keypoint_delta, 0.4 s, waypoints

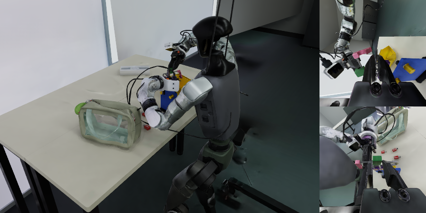R 59 535 1225, -40 45 -80, -69 42 59, 20. L 82 568 1176, 72 18 67, -2 97 -24, 3. Camera 760, 0 52 86, 100 0 0

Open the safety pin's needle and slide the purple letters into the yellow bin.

R500500500492505507508495493 L498496495490539493498511504
